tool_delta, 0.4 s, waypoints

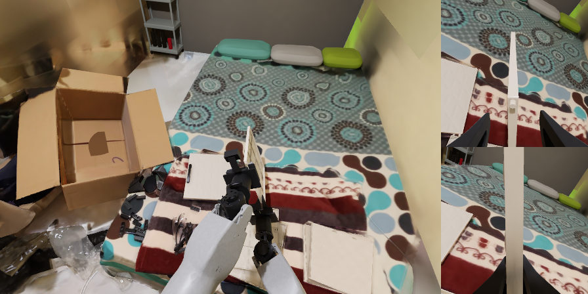R 173 780 417, 6 6 100, 91 -41 -3, 12. L 93 596 436, 23 40 89, 90 -43 -4, 46. Base. Camera 986, 1 75 66, 100 -1 0

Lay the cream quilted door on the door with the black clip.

R525481514517484550488 L455419437511487496502 B500500500
